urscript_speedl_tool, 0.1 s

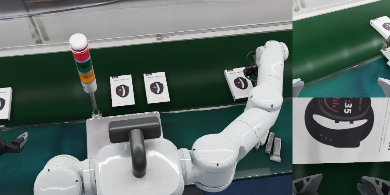R 496 1240 881, 5 97 24, -22 -22 95, 43. L -449 1030 510, 23 59 78, 96 1 -29, 79. Camera 1288, 0 85 53, 100 0 0

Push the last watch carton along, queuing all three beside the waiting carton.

speedl(in_tool([0.010, -0.014, 0.059, 0.00, 0.00, 0.00]), a=5) # right
rq_move(117) # right
speedl(in_tool([0.000, 0.000, 0.000, 0.00, 0.00, 0.00]), a=5) # left
rq_move(0) # left
